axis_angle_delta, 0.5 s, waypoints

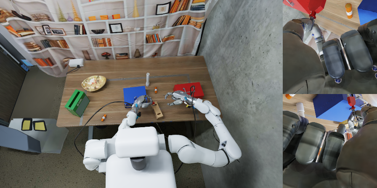R 378 -245 225, -3 61 -79, -98 -19 -11, 37, tips -57 -136 237, -55 -182 235, -27 -142 136, -6 -143 132, 16 -145 129. L 415 -132 175, 9 -85 -52, 95 23 -21, 0, tips -41 165 219, -42 173 222, -21 153 127, 0 156 123, 20 157 118. Camera -143 -14 1345, 47 -3 -88, -8 -100 -1

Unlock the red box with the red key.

right position: -0.7 6.5 1.1; rotation: 0.82 0.46 -0.34 20.9; gripper: 4.0; index: 0.0 0.0 0.0
left position: -0.2 5.9 2.3; rotation: -0.97 0.17 -0.15 17.0; index: 0.0 0.0 0.0
